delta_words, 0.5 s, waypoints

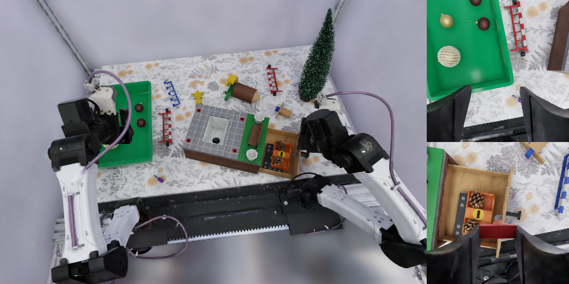R 292 688 361, 6 69 72, 100 0 -8, 42. L -302 631 369, 6 66 75, 100 -1 -7, 63. Camera 881, -2 89 46, 100 2 0

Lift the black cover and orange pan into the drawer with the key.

R left 11 down 14 away 7 tipaway 1 tipleft 1 close 42 L right 0 tipaway 0 open 1
